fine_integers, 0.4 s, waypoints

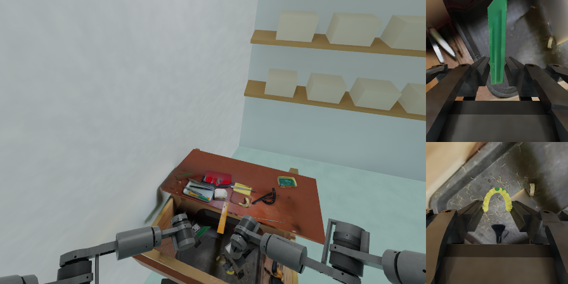R 318 -85 46, -1 0 -100, 83 56 -1, 48. L 429 105 82, 13 -5 -99, -72 -69 -5, 26. Base. Camera 108 1 1084, 71 0 -70, -1 -100 -1
31763,-8471,4592,-14634,-27747,120,4848,42917,10523,8156,28829,-12292,2181,2604,0,0,0

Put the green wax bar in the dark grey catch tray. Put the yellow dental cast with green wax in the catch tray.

31752,-8562,4593,-14592,-27763,47,4524,39690,8507,7606,28079,-12942,2495,2291,-1,-1,-2
